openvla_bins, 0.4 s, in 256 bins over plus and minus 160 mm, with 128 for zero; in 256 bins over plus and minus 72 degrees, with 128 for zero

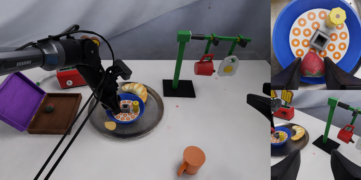R 245 9 351, -48 -32 82, 84 -44 32, 41. L -67 49 574, 24 61 76, 49 60 -64, 29. Camera 497, -1 -73 -68

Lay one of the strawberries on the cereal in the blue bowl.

128 128 128 128 128 128 108 128 128 128 128 128 128 58
